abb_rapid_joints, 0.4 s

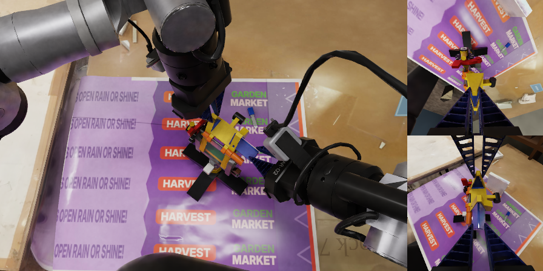R joints -86 -86 89 -134 -67 21 -70, 358 -64 247, 36 67 -64, 89 -45 3, 22. L joints -99 47 -71 -78 108 84 -28, 409 34 271, -6 -18 -98, 89 -46 3, 17. Camera 153 -4 862, 34 7 -94, 21 -98 0
T_ROB_R: MoveAbsJ [-86.2,-85.7,89.2,-134.3,-67.0,21.4,-70.3], vmax, fine, tool0;
T_ROB_R: g_MoveTo 22.3;
T_ROB_L: MoveAbsJ [-98.8,46.7,-71.1,-78.3,107.8,84.5,-28.5], vmax, fine, tool0;
T_ROB_L: g_MoveTo 17.1;

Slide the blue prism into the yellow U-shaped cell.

T_ROB_R: MoveAbsJ [-86.2,-83.9,88.3,-133.6,-65.6,22.2,-68.3], vmax, fine, tool0;
T_ROB_R: g_MoveTo 0.0;
T_ROB_L: g_MoveTo 0.0;
